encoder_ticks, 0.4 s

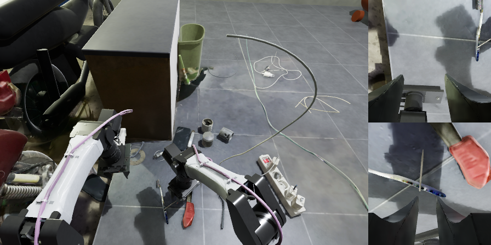R joints 39 107 78 -59 0 82, 246 16 73, 2 3 -100, -69 -72 -4, 22. L joints -2 88 85 -76 -1 -9, 271 218 196, 19 0 -98, 12 -99 2, 52. Camera -44 -3 821, 68 0 -74, 3 -100 3
2490,3267,2934,1380,2045,2986,22,2025,3050,3014,1186,2041,1946,52

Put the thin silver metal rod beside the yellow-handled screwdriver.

2508,3309,2965,1375,2046,3069,23,2062,3027,3020,1173,2035,1996,52
